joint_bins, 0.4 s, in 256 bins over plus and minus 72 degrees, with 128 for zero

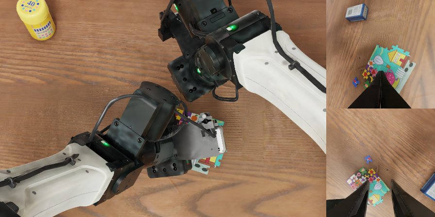R joints 33 114 87 -41 -4 -1, 384 14 105, 27 27 -92, 58 -81 -7, 36. L joints -34 93 38 4 8 46, 297 18 54, 44 -46 -77, -90 -21 -39, 0. Camera 5 1 850, 39 7 -92, 6 -100 -5

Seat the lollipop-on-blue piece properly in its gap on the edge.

136 168 183 88 132 193 104 127 132 124 139 127 132 0
